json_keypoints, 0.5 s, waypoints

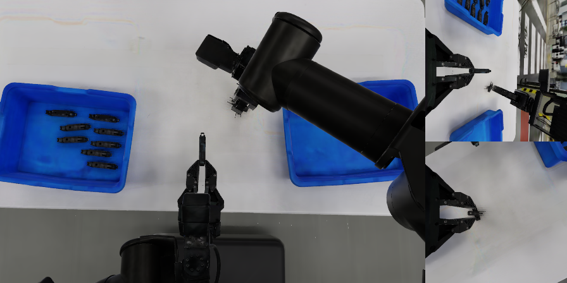R 516 -60 57, 4 9 -100, 88 -48 -1, 25. L 348 31 114, 79 0 -62, 1 -100 1, 13. Camera 300 8 851, 14 0 -99, 2 -100 0
{"right": {"points": [511.2, -70.3, 176.6, 496.3, -49.2, 57.3, 535.7, -70.9, 57.0]}, "left": {"points": [253.3, 30.7, 188.1, 348.0, 14.3, 114.5, 347.7, 47.3, 114.1]}}

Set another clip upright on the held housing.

{"right": {"points": [513.7, -69.0, 141.8, 497.3, -49.1, 22.6, 535.8, -70.4, 21.9]}, "left": {"points": [253.4, 31.0, 188.7, 348.2, 21.2, 115.1, 348.1, 41.2, 114.9]}}
